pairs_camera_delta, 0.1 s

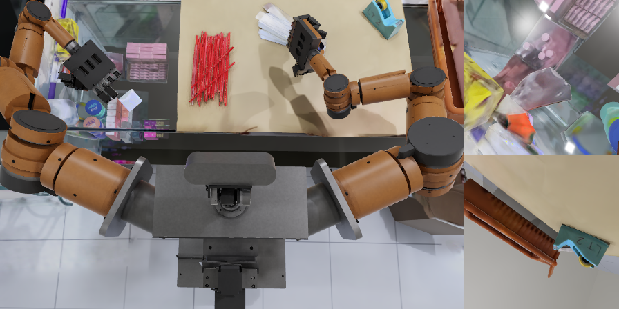R 329 -412 1314, 84 -12 53, 17 99 -4, 28, tips -97 -78 145, -96 -114 149, -63 -118 143, -38 -90 41, -19 -109 34. L -512 -245 1324, -33 11 94, 94 16 31, 70, tips -95 70 152, -115 140 152, -92 160 149, -36 90 43, -19 109 34. Camera 1270, 0 -22 -98

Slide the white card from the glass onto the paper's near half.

R: position x=+0 y=+0 z=+0 grip=-1 thumb thumb_x=+1 thumb_y=+0 thumb_z=+0 index index_x=+0 index_y=+0 index_z=+0 middle middle_x=+0 middle_y=+0 middle_z=+0 ring ring_x=+0 ring_y=+0 ring_z=+0 little little_x=+0 little_y=+0 little_z=+0 | L: position x=+11 y=+8 z=+2 rotation rx=-0.1 ry=+0.1 rz=+0.0 grip=-1 thumb thumb_x=+0 thumb_y=+0 thumb_z=+0 index index_x=+0 index_y=+0 index_z=+0 middle middle_x=+2 middle_y=-4 middle_z=-3 ring ring_x=+0 ring_y=+0 ring_z=+0 little little_x=+0 little_y=+0 little_z=+0
